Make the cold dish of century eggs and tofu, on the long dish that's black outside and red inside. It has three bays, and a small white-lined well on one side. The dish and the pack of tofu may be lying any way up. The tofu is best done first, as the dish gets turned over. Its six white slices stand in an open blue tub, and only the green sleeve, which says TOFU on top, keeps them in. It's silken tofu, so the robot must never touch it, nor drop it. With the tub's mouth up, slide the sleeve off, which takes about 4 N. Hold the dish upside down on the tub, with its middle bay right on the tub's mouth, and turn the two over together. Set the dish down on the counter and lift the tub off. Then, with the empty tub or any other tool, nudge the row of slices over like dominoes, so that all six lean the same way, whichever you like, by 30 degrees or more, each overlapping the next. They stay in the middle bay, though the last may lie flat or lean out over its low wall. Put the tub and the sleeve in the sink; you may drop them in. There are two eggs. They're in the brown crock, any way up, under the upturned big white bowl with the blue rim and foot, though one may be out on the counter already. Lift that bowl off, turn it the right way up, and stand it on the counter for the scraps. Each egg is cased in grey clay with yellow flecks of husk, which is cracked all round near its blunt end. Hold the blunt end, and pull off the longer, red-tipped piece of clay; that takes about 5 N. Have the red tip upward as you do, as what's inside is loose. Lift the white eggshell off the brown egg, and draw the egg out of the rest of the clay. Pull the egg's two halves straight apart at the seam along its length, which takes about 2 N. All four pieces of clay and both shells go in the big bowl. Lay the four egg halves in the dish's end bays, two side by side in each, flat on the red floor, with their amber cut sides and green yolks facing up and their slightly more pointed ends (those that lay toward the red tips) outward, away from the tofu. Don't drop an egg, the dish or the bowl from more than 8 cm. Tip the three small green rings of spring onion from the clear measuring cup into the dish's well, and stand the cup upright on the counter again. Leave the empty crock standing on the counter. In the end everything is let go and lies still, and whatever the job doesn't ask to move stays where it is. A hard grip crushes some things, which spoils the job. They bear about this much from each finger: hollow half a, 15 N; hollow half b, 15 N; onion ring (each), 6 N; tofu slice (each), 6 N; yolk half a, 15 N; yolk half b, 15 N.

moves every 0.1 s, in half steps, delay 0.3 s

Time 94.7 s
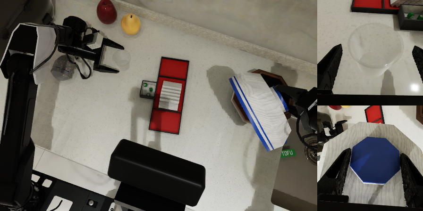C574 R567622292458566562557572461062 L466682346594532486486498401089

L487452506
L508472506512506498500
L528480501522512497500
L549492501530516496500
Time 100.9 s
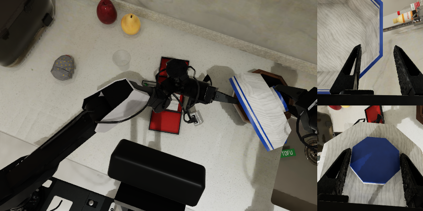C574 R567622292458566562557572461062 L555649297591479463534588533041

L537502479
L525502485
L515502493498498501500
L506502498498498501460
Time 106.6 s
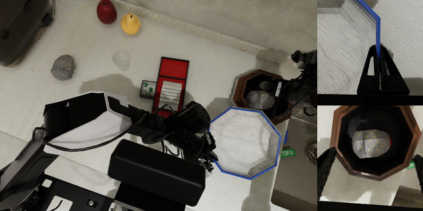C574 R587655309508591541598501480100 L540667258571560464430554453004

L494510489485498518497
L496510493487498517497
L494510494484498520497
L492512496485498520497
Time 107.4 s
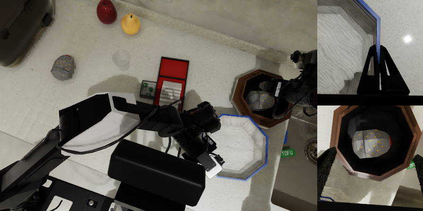C574 R587655309508591541598500480100 L535671253551570450421515440004

L498508501493498511497
L498506501494500508497
L500504500
hold
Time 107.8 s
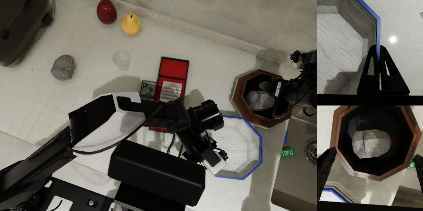C574 R587655309508591541598500480100 L534672253544571446422502438004

hold
hold
hold
hold
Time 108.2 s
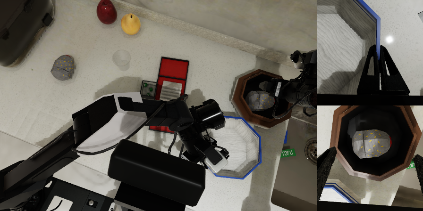C574 R587655309508591541598500480100 L534673253543571445422499438004

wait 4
R502502499500506500500 L501506502
R502504499499510503500 L501512504
R497510499496518508500 L503522503
R497514499495526510500 L504528505
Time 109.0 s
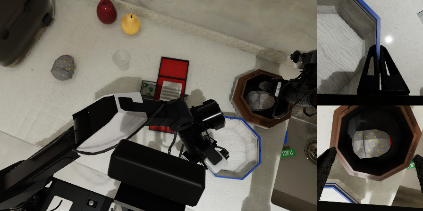C574 R587655309508591541598500480100 L534673253542571444422498438004

R497520499496532512500 L503528503
R499520498494534513500 L503526503
R499522496494534513479 L500518500
R497520499494534513479 L500516500
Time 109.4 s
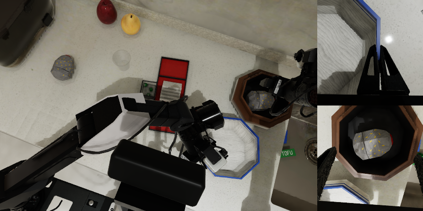C574 R587656309510592539594505465100 L535677254542571444422498438004

R497522497494532513488 L498514501500500500527
R497522499494532513500 L498512501500500500527
R499522496494534513500 L496510499499498504519
R499522498494534513500 L494508500
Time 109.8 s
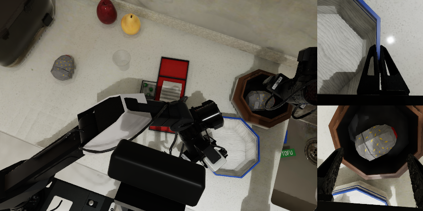C574 R587659309510594534581512443081 L536678254544571444422500438008

R499522498494534513500 L492494503
R499522498494534513500 L489480506
R499522496493530511500 L488468508
R501518497493526511500 L489462512
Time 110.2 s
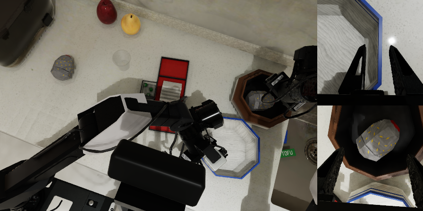C574 R587662309509595528563516424080 L536678254544570444422500438029

R501516497494522508500 L491468511
R502512499497514505500 L491486505
R501514497496520508500 L491492505
R501514497495528510500 L491494503
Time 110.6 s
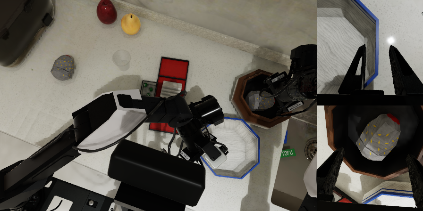C574 R586665309508597523545517413080 L535672256544570444422500438029

R503512497496520508500 L493496504
R505518496496522508500 L495500504
R505518496495530510500 L494506502
R505514496494520508500 L494508500
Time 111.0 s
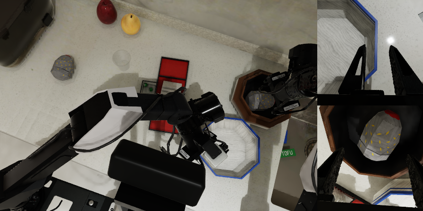C574 R586667309506598521532518407080 L534668256544570444422500438029

R505514496496520508500 L494508500
R505516496495528510500 L496506499
R505514496494524508500 L496506499
R506512498496516506500 L497504499
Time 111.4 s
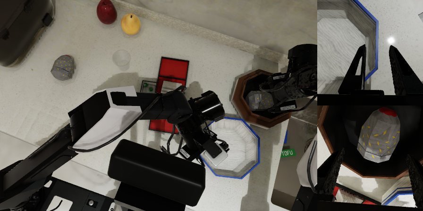C574 R586669309503598518516517403080 L534668257544570444422500438029

R503510497497508503500
R503506497
R503502497
R503502497
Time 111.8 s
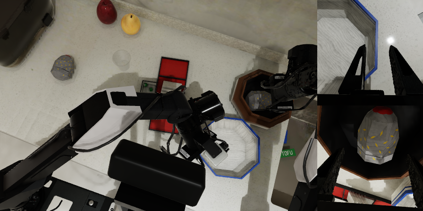C574 R586671308501599515502515401080 L534668257544570444422500438029

R505502496
R504500499
hold
hold
hold
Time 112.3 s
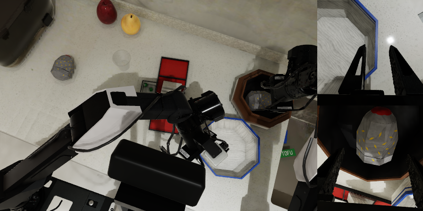C574 R586671308501599515501515401080 L534668257544571444422500438029

R500506500
R501514502
R501528502502502499500
R501542502
R502548499
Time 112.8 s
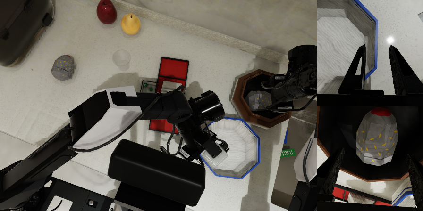C574 R586672308501599515501515401080 L534668257544571444422500438029

R503546503501500497500
R503544501
R499538498
R500524500
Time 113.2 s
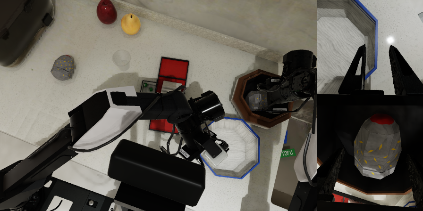C574 R587679310501599517500517401080 L534668257544571444422500438029

R500512500
R500506500499500498472
R500502500499500498472
R499502498500500500484
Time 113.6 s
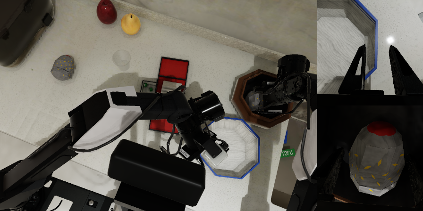C574 R587684310501599517500517401080 L534668257544571444422500438029

R500502500500500500486
R499502498500500500486
R499502498500500500486
hold
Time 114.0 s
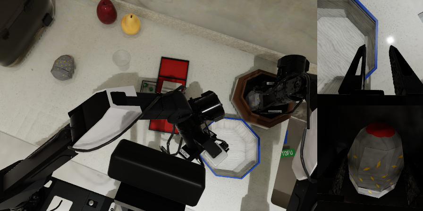C574 R587685310502599517500517401067 L534668257544571444422500438029

R500500500
R500490500
R500478500
R501452502
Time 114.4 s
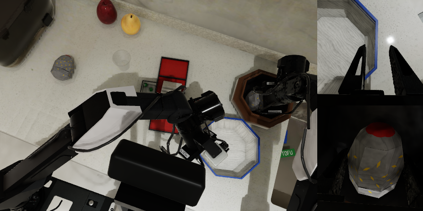C574 R587685310502598517500517402067 L534668257544571444422500438029

R502428506
R503408514512500498490
R503402514518498496490
R501422510514498497490
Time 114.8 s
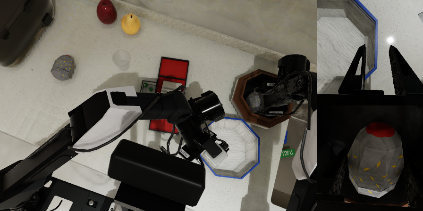C574 R586682308501599513500513401067 L534668257544571444422500438029

R494432506518492496490
R487440504525486494490
R474446498530480494490
R468446498534474493490
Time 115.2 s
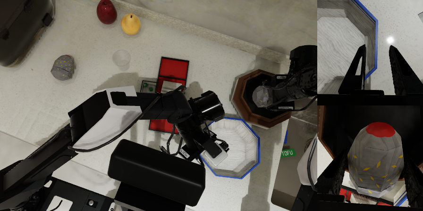C574 R587670309502598519501519402067 L534668257544571444422500438029

R465452497534472493490
R462458494534472493490
R462460494534470493490
R462462494534470493490
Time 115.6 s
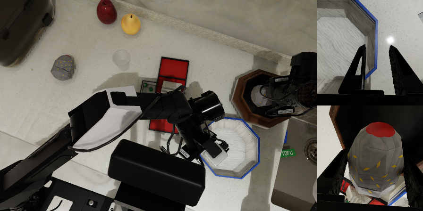C574 R583665309502594535516534407067 L534668257544571444422500438029

R465462497534472495490
R465464497534472495490
R465466495534472493490
R465468495534472493490
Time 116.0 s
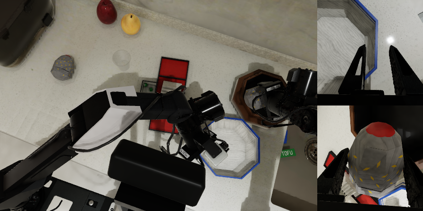C574 R577663307497585552536550421067 L534668257544571444422500438029

R463468496534472493490
R465468495532472494490
R465468495532472494490
R465470495534472493490
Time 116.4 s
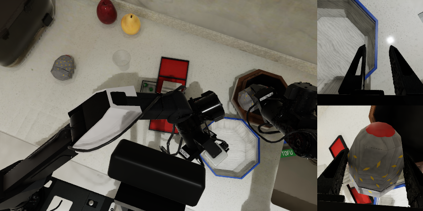C574 R570660306489573567552562441067 L534668257544571444422500438029

R465472495534472493490 L497498505499500496500
R465476495532472494490 L496498508498498494500
R465476495530472494490 L489490525492492488500
R465480495530472494490 L485480539485488482500
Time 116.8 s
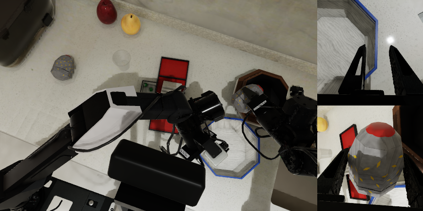C574 R564657304477560577564569466067 L533668257544571444422499438029

R466482494530472494490 L477476556484482476500
R466482494531472492490 L472474562480480473500
R466486494529472492490 L468474561480480473500
R466484494529472492490 L468476563480480473500
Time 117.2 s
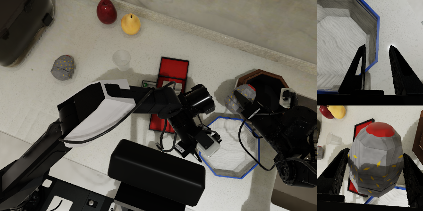C574 R557654303464545582571570493067 L532666261553562442425502434029

R468486494529472492490 L470476563481480475540
R468486492530472494490 L470476563481480475540
R468486492530474494490 L470476561480480473540
R468488494529474492490 L470476561480480473521
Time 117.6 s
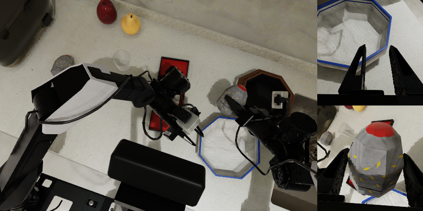C574 R550651301449532580573565521067 L527661273571541442436504424036

R468488494529472492490 L470478561482480472509
R466486492529472492490 L468478561482482470500
R466484494530472494490 L469482553485484473500
R465480495532472494490 L472490547486484477500
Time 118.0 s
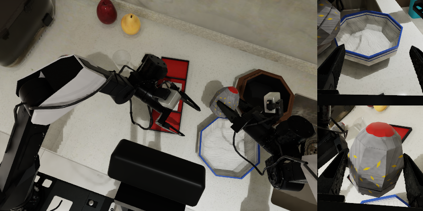C574 R544650299435519574569555547067 L522655285584517449448502415082

R465482497532472494490 L482496529491490486500
R465482495532472494490 L489502516497494491500
R465482495532472494490 L494502506
R465482495532472494490 L496502501
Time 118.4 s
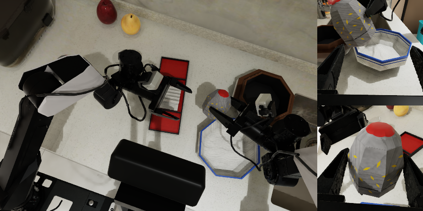C574 R537648297422510562560542568067 L517650295591497458458499409083

R465482495530472494490
R469482496525476494490
R476484497520482496490
R480482498518484498490
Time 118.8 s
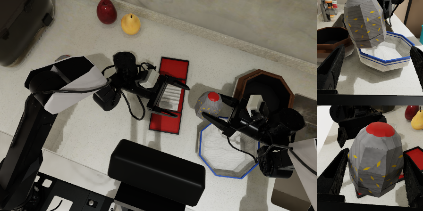C574 R531646295412503547546524585067 L516650296591494460460499408083

R482482497518486498490
R482486497516486497490
R482486497516486497490
R483482499516488497490
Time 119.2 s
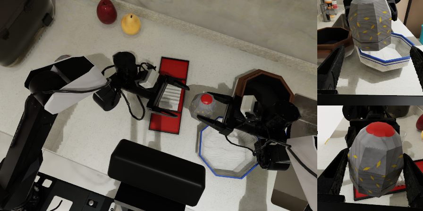C574 R527645294407501536536512592067 L516650296591493460460499408083

R485480499515490499490
R489480499511492501490
R494484500508496499490
R496486501506498500490
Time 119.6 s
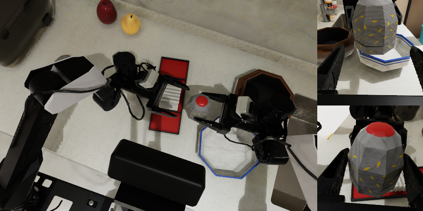C574 R524645294404501529529505596067 L516650296591493460460499408083

R496484501506498500490
R498484501506500500490
R498484501506500500490
R498486501
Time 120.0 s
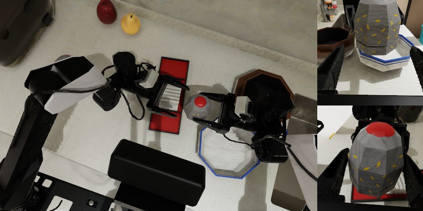C574 R524645293404501527527504596067 L516650296591493460460499408083

R498494501
hold
hold
hold
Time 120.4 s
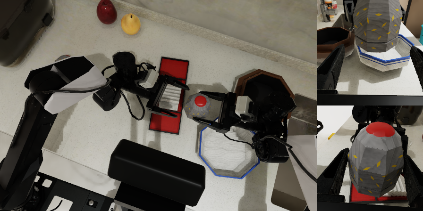C574 R523643293404500526526501596067 L516650296591493460460499408083

L507502496
L513502494
L527500485
L537500479500502500500
L544498475
L545500477499504498500
L534500480
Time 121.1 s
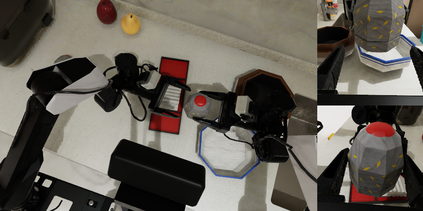C574 R523643294404500527527501596067 L518651295592494460460499408083

L523502488
L511500494500500500467
L506500498500500500467
L504500499500500500479
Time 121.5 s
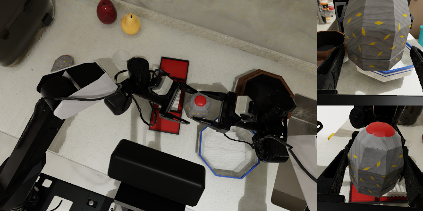C574 R523643294404500527527501596067 L525651292591493458458499409083

L503498497502500499487
L503498497500500500487
L503498497500500500487
hold
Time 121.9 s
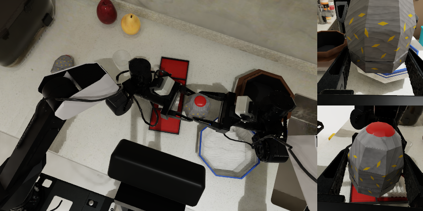C574 R523643293403500526526501597067 L526651292591493459459499409064

hold
R500498500
R500496500
R500488500
R500482500
R500472500
R500464500
R500450500 L498506501
R498442501506498500490 L498508501
R499460498 L497502503
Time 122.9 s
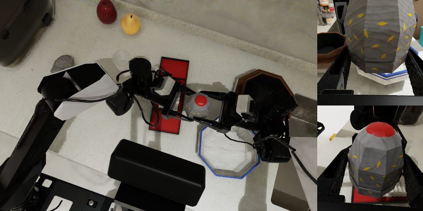C574 R523641293404501527527504596067 L526649291591492459459500409064

R499472498 L498492507
R499478496 L498490507
R499476496 L497492505
R499480496 L499494504
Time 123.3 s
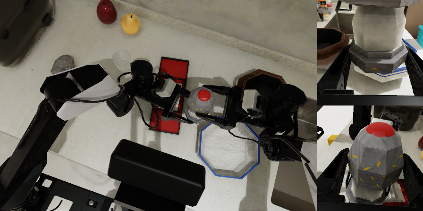C574 R524633294404500527527500596067 L526652290591494458458497409064

R499484498
R497490499
R497490499
R497490497
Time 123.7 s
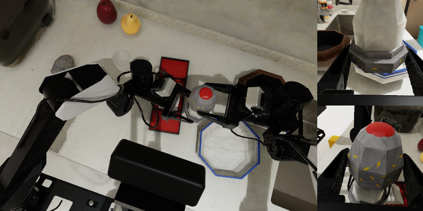C574 R524628294403500526526500597067 L526651290591493458458498409064

R499488498
R499494498
hold
R499504498
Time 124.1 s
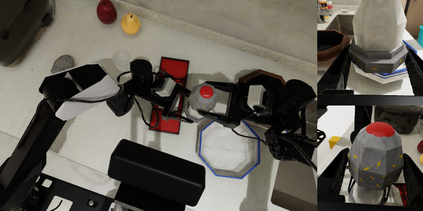C574 R523626293403500526526500597067 L526651290591493458458498409064

R497504499
R497504499
hold
hold
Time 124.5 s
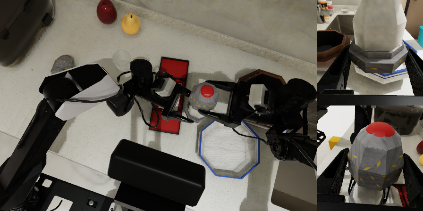C574 R524625293403500526526500597067 L527651290591493458458498409064

hold
R502500487497504497490
R504498473496506493490
R508492449491512484490
R514488434487518479490
R517488425485518475490
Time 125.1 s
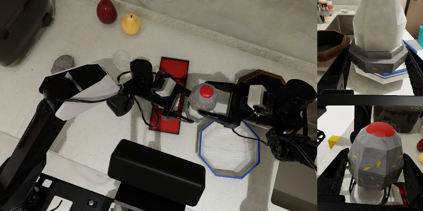C574 R524626293404502527527501596067 L527651290591493458458498409064

R521492425489520474490
R527508434487520473490
R528520440487520473490
R530534452485522473490
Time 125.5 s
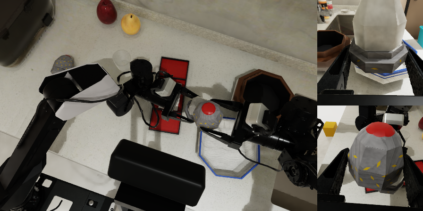C574 R526628282410521538540506592067 L527651290591493458458498409064

R533546460485522473490
R519530475493512485490
R519538481492510488490
R529554486489514480490
